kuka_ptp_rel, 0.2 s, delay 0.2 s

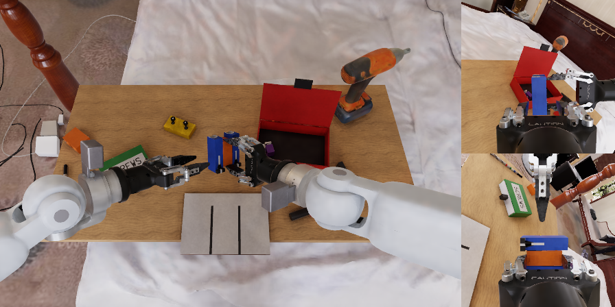R joints 43 42 -87 114 34 -15 -2, 543 30 304, 56 67 -50, 64 4 77, 60. L joints -2 -15 39 -118 -109 24 -2, 503 88 328, 53 -74 -41, -56 -67 49, 52. Camera 147 -7 987, 50 3 -87, 6 -100 -1

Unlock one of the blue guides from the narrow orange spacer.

R: PTP_REL {A1 0.02, A2 -0.04, A3 0.03, A4 0.01, A5 0.02, A6 0.00, A7 -0.07}
R: GRIP(47.9)
L: PTP_REL {A1 0.62, A2 -3.87, A3 0.88, A4 3.96, A5 1.56, A6 -1.08, A7 2.37}
L: GRIP(51.6)
